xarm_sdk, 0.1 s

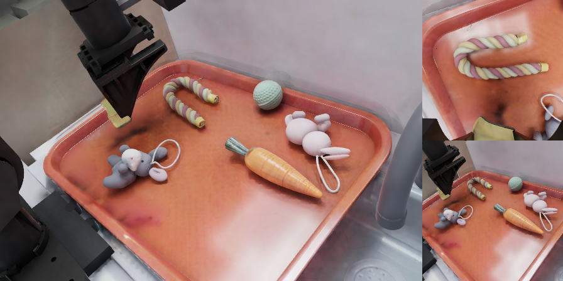R 208 84 56, 11 -5 -99, -29 -96 2, 46. Camera 45 -373 347, 41 63 -66, 69 -69 -24
arm.set_servo_cartesian([207.8, 83.8, 56.1, 179.1, -7.2, -17.0])
arm.set_gripper_position(529)

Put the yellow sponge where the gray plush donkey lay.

arm.set_servo_cartesian([221.6, 85.1, 29.6, 179.9, -7.7, -20.3])
arm.set_gripper_position(207)
